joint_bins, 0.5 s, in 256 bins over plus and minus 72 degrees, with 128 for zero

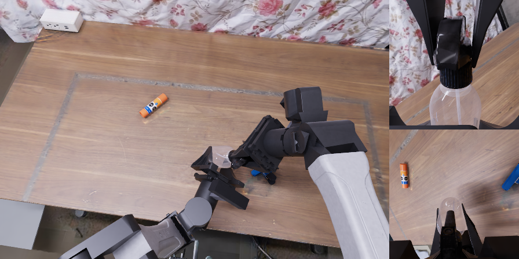R joints 12 105 100 -64 -23 45, 361 -80 199, 25 45 -86, -41 -75 -52, 26. L joints -47 118 43 76 -29 32, 399 -32 101, 95 -32 2, -26 -81 -52, 56. Camera 150 -1 782, 43 5 -90, 12 -99 0

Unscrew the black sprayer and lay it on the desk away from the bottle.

137 125 134 125 132 48 0 128 128 128 128 128 128 53
